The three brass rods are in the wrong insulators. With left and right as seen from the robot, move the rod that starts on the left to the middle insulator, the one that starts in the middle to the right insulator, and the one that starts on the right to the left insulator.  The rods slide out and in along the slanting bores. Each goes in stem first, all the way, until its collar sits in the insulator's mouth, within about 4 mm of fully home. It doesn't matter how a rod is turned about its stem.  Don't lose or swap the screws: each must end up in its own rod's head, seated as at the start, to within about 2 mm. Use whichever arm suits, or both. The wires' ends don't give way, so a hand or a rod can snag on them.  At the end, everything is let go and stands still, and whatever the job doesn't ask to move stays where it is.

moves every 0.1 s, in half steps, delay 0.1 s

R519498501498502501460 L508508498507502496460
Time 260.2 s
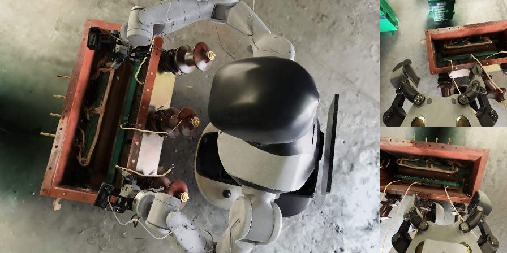C580 R425766365445584501503501600121e527738400 L430761242423558527533500595121e521772180

R536498502494504500460 L513516496516506491460
R575496508489508499460 L528534488531508485460e571508480
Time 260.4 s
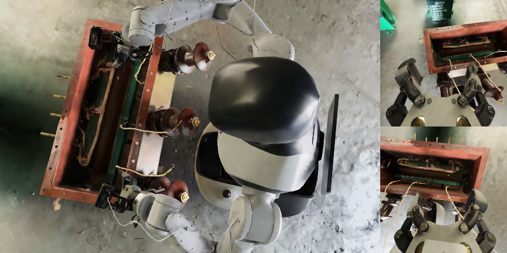C580 R428766365445584501504502600098e529738401 L431762242425558531534495594098e523773180

R607494510485510498460e594480548 L540548481544508479460e601512484
R622494514485512498460e615470549 L555562468549502476460
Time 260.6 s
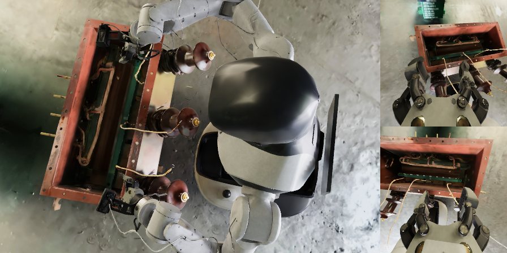C580 R436766365446584498508508599069e536737405 L435765243430557543538480590068e531774179

R628494520486516496462 L564566468555498474463
R628500519484516494478 L574570469554492470478
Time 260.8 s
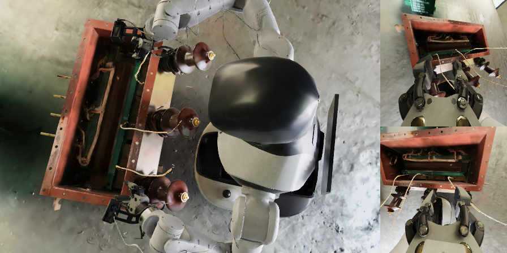C580 R449765367446584495513514598039e548734410 L441770241436554555538460583039e544777181

R622504522483518492491 L580568467554484469491e636506556
R616516528482520488500 L586564472551480467500e633490559
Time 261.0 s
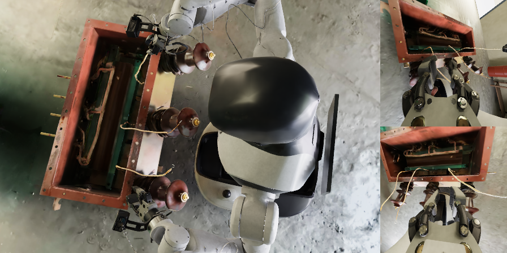C580 R462765368448585492519521596025e561730412 L449777239440548564530440574024e557779187

R608522530482520486500 L589566471546478464500
R605540533475522484500 L588562473543476461500
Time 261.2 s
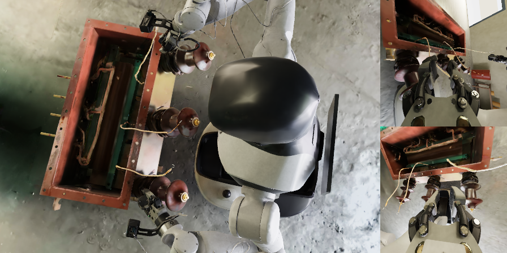C580 R474766370451586488526527592024e575723412 L458783236441543568517424563024e571778194

R603554536467526484500 L589562475542476457500
R604572539458532485500 L587560478540476456500
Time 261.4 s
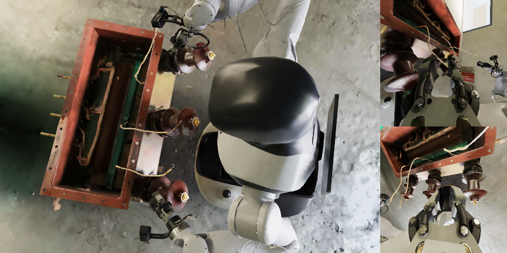C580 R484770373454587482535536587024e588715408 L467788234441540570501413550024e581775201

R601582536453534488500 L587558478537476454500
R598592533452534491500 L584556481537476452500e566448529
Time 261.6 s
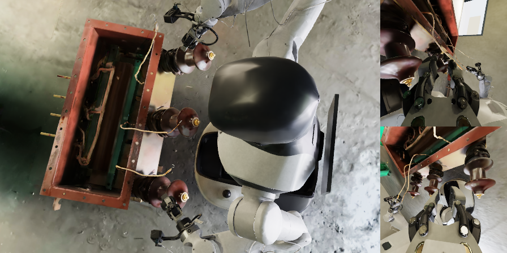C580 R491775375456586475542545579024e597710404 L474793233441539571488409540024e587773205

R596596531452536493500 L582558481534476451500e557446519
R595600530453536494500 L579566486534478451500
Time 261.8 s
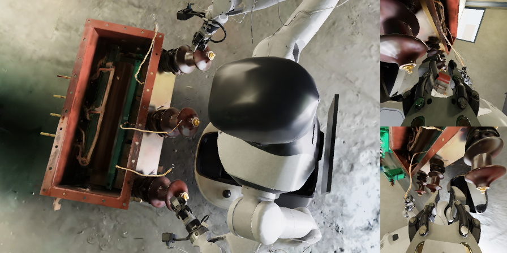C580 R503787379453580462553560560024e605706398 L484799231442539571465409521024e595767209

R595602528455536494500 L575566492537478452500
R590600525457536493500 L558560498532482458500
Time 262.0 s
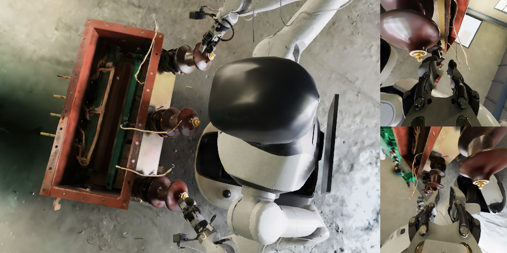C580 R512796382448573455560568542024e608705396 L492805230443540572448415506024e599763212

R585596522460536497500 L547554504526486466500e514482498
R564572513472526497500 L526534505516492481500e509484489
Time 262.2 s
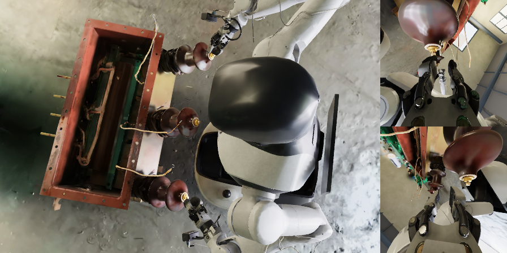C580 R518803384444567452564572527024e608706396 L496810229444541572438421496024e600761213

R544550509482516495500 L515520502506496490500
R518522503491506498500 L505506503
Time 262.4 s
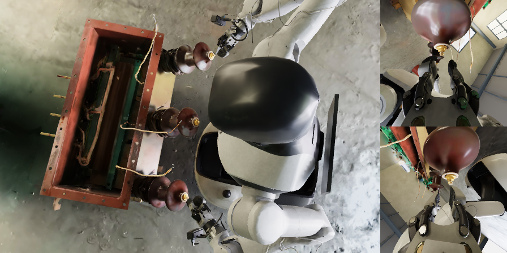C580 R527812386439562450567574510024e606709398 L500814230445540573433427489024e602760212

R507508502 L502502501
hold
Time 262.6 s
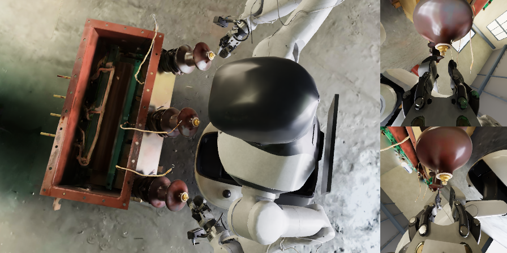C580 R528814386439561450568573507024e606710399 L500815230445540573432428488024e602759212

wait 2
R494504502 L496506501
R488510503499502502500 L490510503499496498500
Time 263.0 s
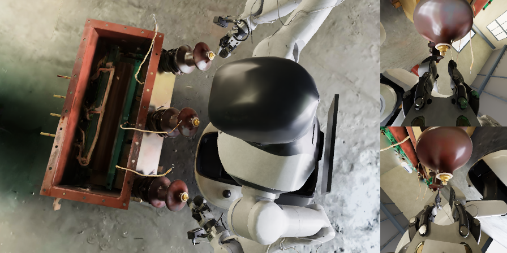C580 R528814386439561450567573507024e606710399 L500815230445540573432428488024e602759212

R483516505 L481514505499494498500
R483520505496502501500 L477516508500494500500
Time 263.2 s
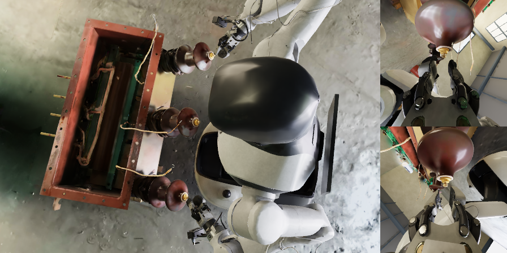C580 R527816386438560450567574506024e604711400 L499816230444541572431428487024e601760213

R482514503 L479514508
R488512501 L485512504
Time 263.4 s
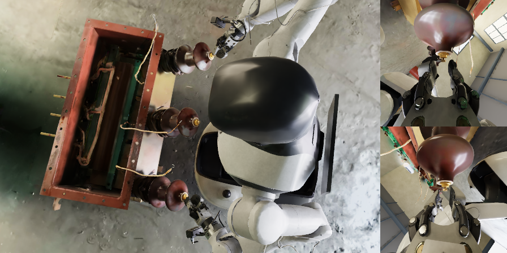C580 R525817387437559450566575505024e603713401 L497818231442541570432429486024e600762214

R492508502 L488508501
R496506501 L492506502
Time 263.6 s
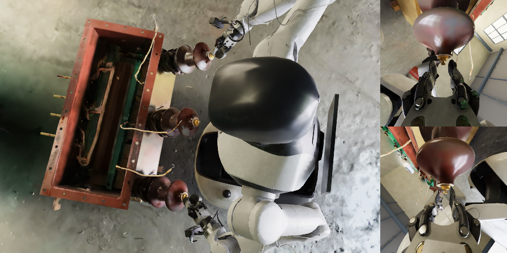C580 R523818387437559449566575505024e602714402 L495819231442541570432428485024e599763214

R498504501 L496504501
hold
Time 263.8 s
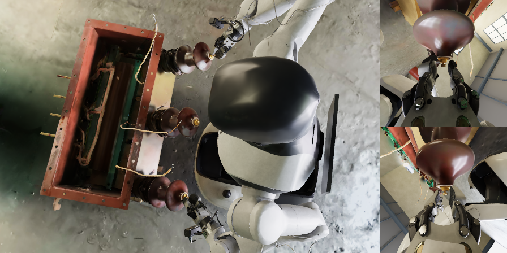C580 R523819387437559449566575505024e601714402 L495819231442541570432429485024e599763214

hold
hold
